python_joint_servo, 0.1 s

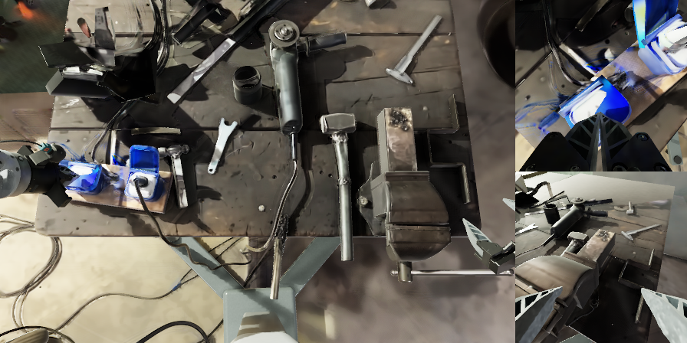R joints 14 56 -9 -128 53 32 49, 255 -399 203, 75 30 -59, 38 -92 1, 82. L joints 17 -2 -7 -97 -33 41 -58, 380 384 79, 21 -24 -95, -77 -64 -1, 0. Camera 166 7 888, 26 -1 -97, -4 -100 0
right.servo_j([0.248, 0.978, -0.156, -2.237, 0.933, 0.567, 0.859])
right.gripper.move(0.082)
left.servo_j([0.292, -0.042, -0.129, -1.701, -0.582, 0.722, -1.013])
left.gripper.move(0.000)

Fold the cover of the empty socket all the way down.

left.servo_j([0.262, -0.038, -0.148, -1.706, -0.546, 0.754, -1.080])
left.gripper.move(0.027)
